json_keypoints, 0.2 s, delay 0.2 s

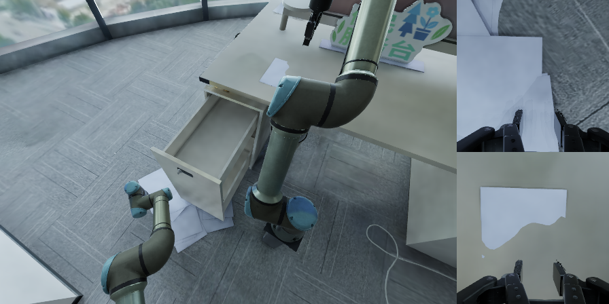R 301 -855 916, 0 0 -100, 10 -99 0, 40. L 778 -29 37, 0 1 -100, 52 86 0, 40. Camera 114 -1 1365, 30 -43 -85, -83 -56 0
{"right": {"points": [301.2, -854.9, 1036.2, 297.9, -825.3, 916.2, 304.0, -885.1, 916.3]}, "left": {"points": [778.3, -29.9, 157.4, 793.8, -3.7, 37.5, 762.9, -54.8, 37.3]}}

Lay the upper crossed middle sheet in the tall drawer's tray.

{"right": {"points": [301.1, -854.6, 1036.4, 297.8, -825.2, 916.3, 303.9, -885.0, 916.5]}, "left": {"points": [777.3, -30.9, 147.9, 792.7, -4.7, 28.0, 761.9, -55.8, 27.8]}}
